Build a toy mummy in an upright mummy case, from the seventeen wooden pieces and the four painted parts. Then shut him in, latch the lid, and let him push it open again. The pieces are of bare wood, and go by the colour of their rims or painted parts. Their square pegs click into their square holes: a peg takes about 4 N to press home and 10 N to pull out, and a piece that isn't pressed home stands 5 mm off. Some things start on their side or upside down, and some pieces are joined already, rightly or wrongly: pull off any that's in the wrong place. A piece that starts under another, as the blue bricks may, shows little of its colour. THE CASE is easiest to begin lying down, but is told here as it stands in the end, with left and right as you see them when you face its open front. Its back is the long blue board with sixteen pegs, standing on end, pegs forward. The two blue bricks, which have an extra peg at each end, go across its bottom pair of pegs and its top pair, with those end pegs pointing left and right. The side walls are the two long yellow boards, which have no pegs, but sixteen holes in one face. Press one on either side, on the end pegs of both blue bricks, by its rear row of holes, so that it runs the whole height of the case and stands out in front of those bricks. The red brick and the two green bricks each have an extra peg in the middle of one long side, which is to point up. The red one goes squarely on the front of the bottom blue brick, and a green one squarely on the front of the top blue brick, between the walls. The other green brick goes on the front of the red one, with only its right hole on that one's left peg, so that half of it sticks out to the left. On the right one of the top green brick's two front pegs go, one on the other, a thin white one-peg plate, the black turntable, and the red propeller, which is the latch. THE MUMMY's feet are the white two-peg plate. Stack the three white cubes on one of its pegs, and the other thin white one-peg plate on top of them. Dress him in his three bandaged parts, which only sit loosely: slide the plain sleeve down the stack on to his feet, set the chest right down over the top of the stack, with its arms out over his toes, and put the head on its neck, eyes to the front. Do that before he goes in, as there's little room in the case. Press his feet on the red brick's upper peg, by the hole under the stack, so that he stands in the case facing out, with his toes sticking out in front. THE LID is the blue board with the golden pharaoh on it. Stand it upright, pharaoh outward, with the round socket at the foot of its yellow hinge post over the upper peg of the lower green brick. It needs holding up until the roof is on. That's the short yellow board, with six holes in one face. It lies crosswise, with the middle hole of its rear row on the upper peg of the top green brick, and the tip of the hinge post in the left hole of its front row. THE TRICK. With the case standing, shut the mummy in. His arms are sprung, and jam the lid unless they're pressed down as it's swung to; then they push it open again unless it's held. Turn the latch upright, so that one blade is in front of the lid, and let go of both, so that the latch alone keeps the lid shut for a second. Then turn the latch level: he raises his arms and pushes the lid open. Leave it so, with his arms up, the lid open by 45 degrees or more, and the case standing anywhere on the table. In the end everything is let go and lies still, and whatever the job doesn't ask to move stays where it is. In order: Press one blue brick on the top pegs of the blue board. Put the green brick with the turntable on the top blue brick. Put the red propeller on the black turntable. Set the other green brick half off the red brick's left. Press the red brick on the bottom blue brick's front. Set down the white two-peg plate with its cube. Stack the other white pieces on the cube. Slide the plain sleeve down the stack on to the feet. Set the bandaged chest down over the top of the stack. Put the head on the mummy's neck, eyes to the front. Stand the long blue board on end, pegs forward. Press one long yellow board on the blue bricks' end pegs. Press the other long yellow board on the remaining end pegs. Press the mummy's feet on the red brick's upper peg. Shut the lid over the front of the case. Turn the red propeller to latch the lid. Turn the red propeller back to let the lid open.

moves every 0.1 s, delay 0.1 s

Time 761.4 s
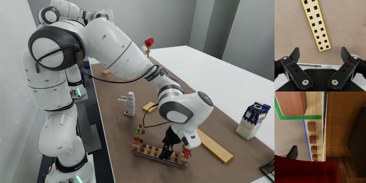C532 R528657362467594511466500406087e449529356 L437607616500600499541499409088e342529544

L505501507
L503501505
L502501503
hold
hold
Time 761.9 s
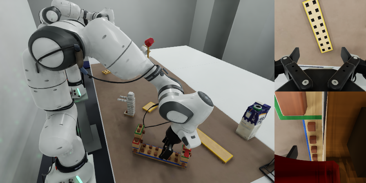C532 R528657362467594511466500406087e449529356 L438608618500600501539501408088e343528544

hold
hold
hold
hold
hold
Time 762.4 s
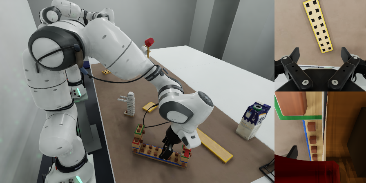C532 R528657362467594511466500406087e449529356 L438608618500600501539501408088e343528544

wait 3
R498505501
R497509501
R496513500
R495516500500499500500
R495518500
R496518500
R496518501
R496517501
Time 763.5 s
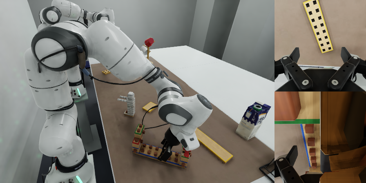C532 R526660361466593511467499406087e450530356 L438608618500600501539501408088e343528544

R497514501
R498511501
R499509501
R499507501
R499506501
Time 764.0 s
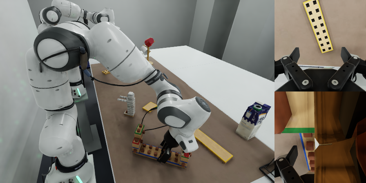C532 R526663361467594511467500406087e451530357 L438608618500600501539501408088e343528544

R499504501
R499502501
hold
hold
hold
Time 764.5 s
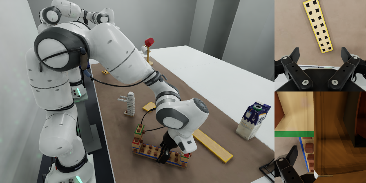C532 R525664361467594511467500406087e451530357 L438608618500600501539501408088e343528544

R500499501500500500460
R500499500500500500460
R500499500500500500460
R500499500500500500460
R500499500500500500460
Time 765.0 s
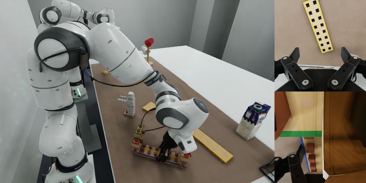C532 R525664362467594511467500406064e451530357 L438608618500600501539501408088e343528544

R500499500500500500460
R500499500500500500460
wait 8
R500484500
R500469500
R501445505501499498490
R502424509501499497490
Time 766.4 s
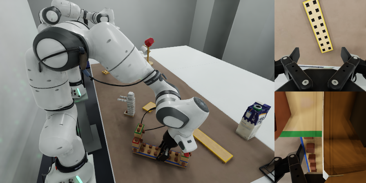C532 R525660362467594512467501405064e448529356 L438608618500600501539501408088e343528544

R503411515501498495490
R502407518501499494490
R502410520500499493490
R502414522500499493490
R504420528500498491490
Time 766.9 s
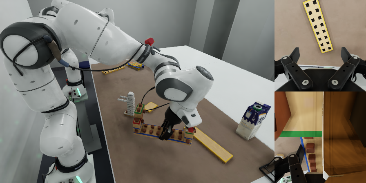C532 R527632370473595516471508405064e434526353 L438608618500600501539501408088e343528544

R506425535501498490490
R507432545502498487490
R507437554504498486490
R507445562505497484490
R509451567506497482490
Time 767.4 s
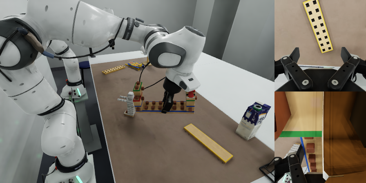C532 R530605389489597520481517403064e422526351 L438608618500600501539501408088e343528544

R509461572506496479490
R508468575506496478490
R505477577506496477490
R501485577506496477490
R497491576506496476490
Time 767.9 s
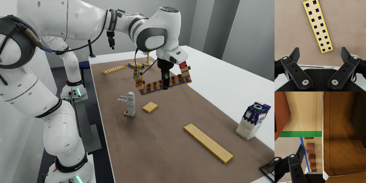C532 R534595416512596526496527404064e416526351 L438608618500600501539501408088e343528544

R494493575505495475490
R491494573504495474490
R489494571503496473490
R487494570502496471490
R485494571501496471490
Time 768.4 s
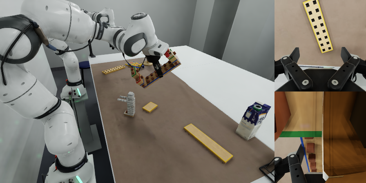C532 R531594448539586534515531406064e413526355 L438608618500600501539501408087e343528544

R483497571500496471490
R484500571500497471490
R485503569500497472490
R492503549501498481490
R493501546501499482490
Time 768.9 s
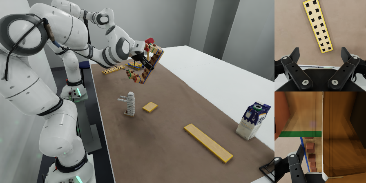C532 R520598477566566537532520407064e409528367 L438608618500600501539501408087e343528544

R500493533501499485490
R495494543500500481490
R497492532500501484490
R491498541500501479490
R488510545499501475490
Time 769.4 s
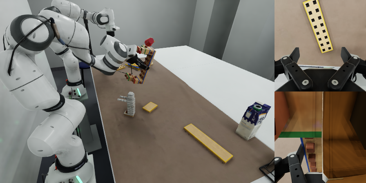C532 R515602490572558539537515408064e405533381 L438608618500600501539501408087e343528544

R485523551499501472490
R490542542498503473490
R497555534498503476490
R506548522499503481490
R511535516501502486490
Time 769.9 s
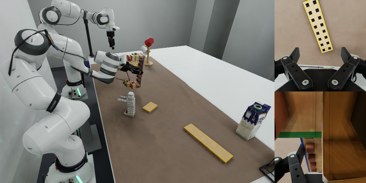C532 R507620504582544537540503408064e387552402 L438608618500600501539501408087e343528544

R512512514503500491490
R509495514504499494490
R507485514505499496490
R505483514505499498490
R504483514505500498490
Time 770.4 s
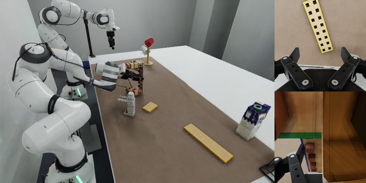C532 R508631504586537535539497408064e380568411 L438608618500600501539501408087e343528544

R505483513505500498490
R504486510504500498490
R504491506503500499490
R502496503
hold
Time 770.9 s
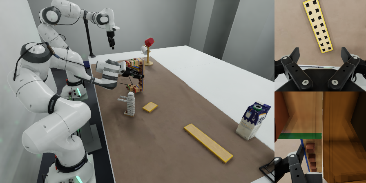C532 R509626508586535537539501408064e381568412 L438608618500600501539501408087e343528544

hold
hold
hold
hold
hold
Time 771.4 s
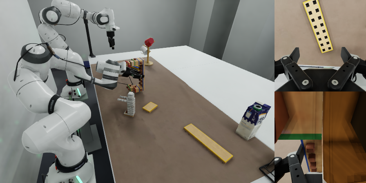C532 R510627508586535537539501408064e380569412 L438608618500600501539501408087e343528544

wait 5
R499506499
R499511499
R499515499499500501490
R500518498
R500519498
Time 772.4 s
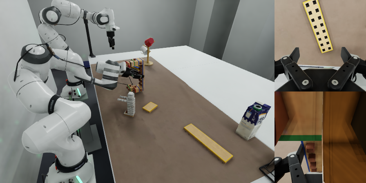C532 R509627508586535537539501408064e380570412 L438608617500600501539501408087e343528544

R502518497499500502490
R502517497
R503517497
R502514497
R502512497
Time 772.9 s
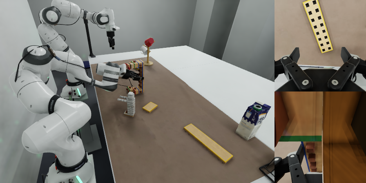C532 R509632508586536537540500408064e380572414 L438608617500600501539501408087e343528544

R502509497
R501508497
R501507497
R501507497
R502507497
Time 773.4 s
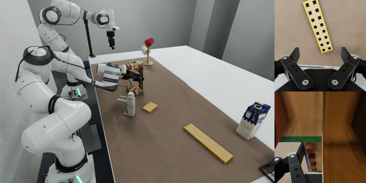C532 R509632508586536537540500408064e380573414 L438608617500600501539501408087e343528544

R501505498
R501503498
hold
hold
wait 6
R499501499500500501524
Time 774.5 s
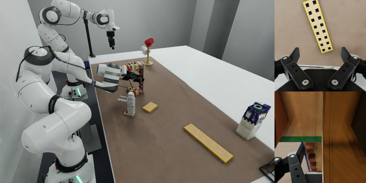C532 R510634508585536537539501408064e380573414 L438608617500600501539501408087e343528544

R499501499500500501524
R499501499500500501524
R499501499500500501517
hold
hold
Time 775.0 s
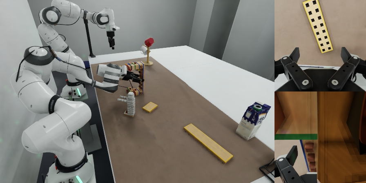C532 R510634507585537537539501408087e380573414 L438608617500600501539501408087e343528544

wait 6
R485494494
R470487488
R449477477
R433469467
R427467455499502502500
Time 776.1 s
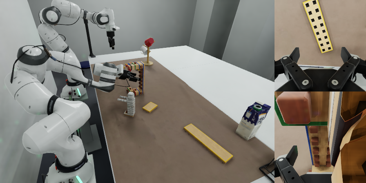C532 R501630506585536539540503409087e375570407 L438608617500600501539501408087e343528544

R429468445498503504500
R456474429500504510500
R482481417502506516500
R513489411504507522500
R532497411504509526500
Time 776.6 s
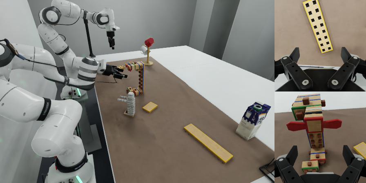C532 R481613482584540536534513407087e367553372 L438608617500600501539501408087e343528544

R542503417505510528500
R546507423505510529500
R548508429505511528500
R550507432505511527500
R552506436505512526500
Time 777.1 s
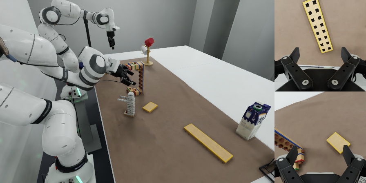C532 R499610453573561530513531406087e381538352 L438608617500600501539501408087e343528544

R554505438505513525500
R556504439504515525500
R558502441503515524500
R561499444502516524500
R564499445501516523500
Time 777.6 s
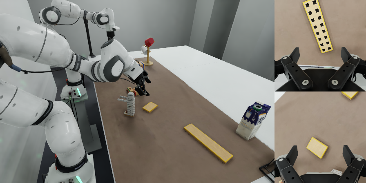C532 R519612426555580524481540410087e397532341 L438608617500600501539501408087e343528544

R568501446500517523500
R570503447500518523500
R574508447498518522500
R578512446497519521500
R580521448496518520500
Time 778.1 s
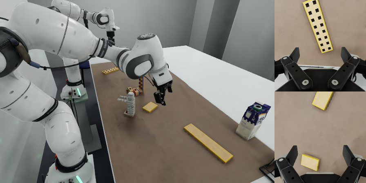C532 R541613403534593516448533421087e415527345 L438608617500600501539501408087e343528544

R581528450495518520500
R579540457494517519500
R578548462494516518500
R574559472494513515500
R569566479494512513500
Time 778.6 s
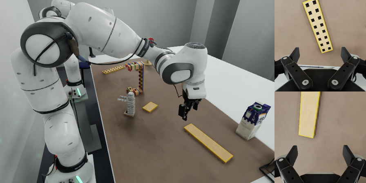C532 R568628385513599507422514439087e447530360 L438608617500600501539501408087e343528544

R563573487495509511500
R558576492495508510500
R548563495496507508500
R539549496497506506500
R527526498498504504500
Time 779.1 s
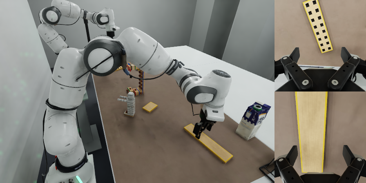C532 R585654381503600501415504447087e472542370 L438608617500600501539501408087e343528544

R517508499499502503500
R509496499
R505492499
R504493499
R503495498
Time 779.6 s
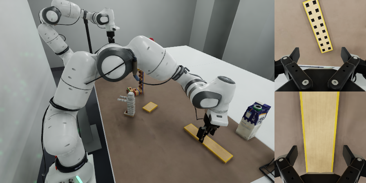C532 R590659381502600500414501448087e478548372 L438608617500600501539501408087e343528544

R502497499
R502499500
hold
R501502500
R501503500
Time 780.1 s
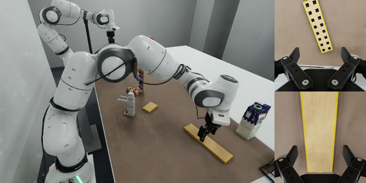C532 R590658381500600501414501449087e479548372 L438608617500600501539501408087e343528544

R501502499
hold
hold
hold
hold
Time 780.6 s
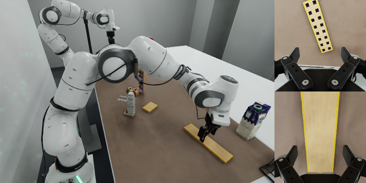C532 R590659381500600501414500449087e479549372 L438608617500600501539501408087e343528544

hold
R500504499
R500508499
R500511499
R500513499
R501513499
R502512500
R502511500
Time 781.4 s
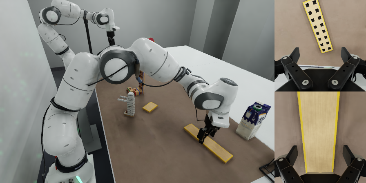C532 R590662381499600500414499449087e480550372 L438608617500600501539501408087e343528544

R501508501
R501505501
R501503501
R501502501
R501502501
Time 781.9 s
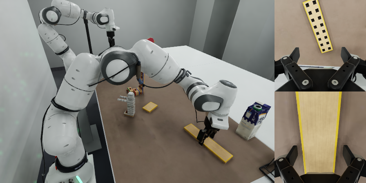C532 R590664380499600499414499449087e481551373 L438608617500600501539501408087e343528544

R500502501
R499502501
R498501501
R497501500
R497500500
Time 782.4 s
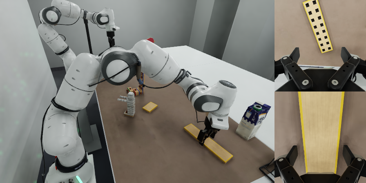C532 R591664381500600499414500449087e481551372 L438608617500600501539501408087e343528544

R498499500
R498498501
R498498501
R498498501
R498498501
R498498501
R499498500
R499498500
R499498500
hold
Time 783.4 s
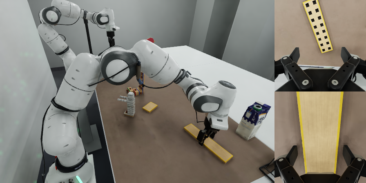C532 R590664381500600500414500449087e481551372 L438608617500600501539501408087e343528544

hold
hold
R500501500500500500460
R500501500500500500460
R500501500500500500460
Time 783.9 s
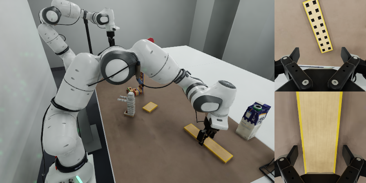C532 R590664381500600500414500449069e481551372 L438608617500600501539501408087e343528544

R500500500500500500460
R500500500500500500460
R500500500500500500460
R500500500500500500460
hold
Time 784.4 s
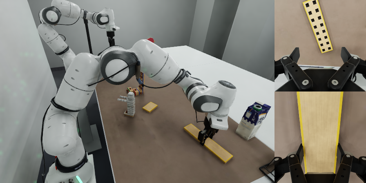C532 R590664381500600500414500449064e480550372 L438608617500600501539501408087e343528544

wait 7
R500483501
R500466502
R499440511500497500490
R497419519500494501490
R497406526499492501490
R498403527497491500490
R499406527495491500490
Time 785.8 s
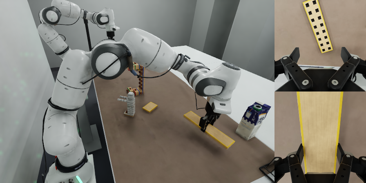C532 R588638389500600505417503444064e474544371 L438608617500600501539501408087e343528544

R500411526495490500490
R496417530494488500490
R493421534494486499490
R487426540494483499490
R482429545494481499490
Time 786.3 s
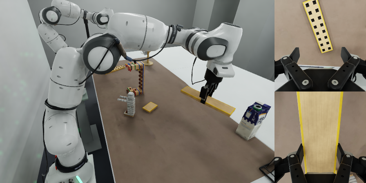C532 R584606405500600506428504430064e468540372 L438608617500600501539501408087e343528544

R475435549494479499490
R471440551494477498490
R466448554494475498490
R463455556494474498490
R458464558494473497490
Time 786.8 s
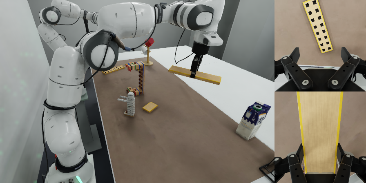C532 R571585426499600506452504413064e465539376 L438608617500600501539501408087e343528544

R456471558494472497490
R453479558494471497490
R451484558495471497490
R450489557495471497490
R450492557495471497490
